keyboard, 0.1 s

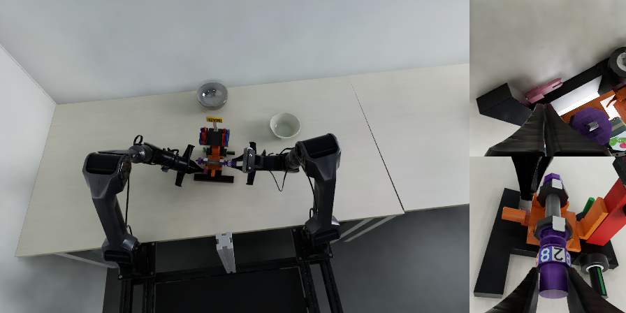R -10 941 473, -84 49 23, 9 -29 95, 22. L -155 963 459, 71 70 7, 32 -42 85, 0. Camera 998, -1 88 47, 100 1 0

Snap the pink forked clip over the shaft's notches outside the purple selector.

R> x22
